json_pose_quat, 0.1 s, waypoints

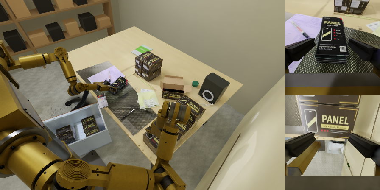R 435 -450 133, 1 3 -100, 0 -100 -3, 91. L 584 176 44, 76 16 -63, 21 -98 1, 91. Camera 133 -643 983, 45 47 -76, 72 -69 0
{"right": {"position": [0.435, -0.450, 0.133], "rotation": [0.016, -1.000, -0.001, -0.004], "gripper": 0.091}, "left": {"position": [0.584, 0.176, 0.044], "rotation": [0.042, -0.899, -0.099, -0.425], "gripper": 0.091}}

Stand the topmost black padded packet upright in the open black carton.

{"left": {"position": [0.584, 0.176, 0.047], "rotation": [0.019, -0.898, -0.109, -0.427]}}
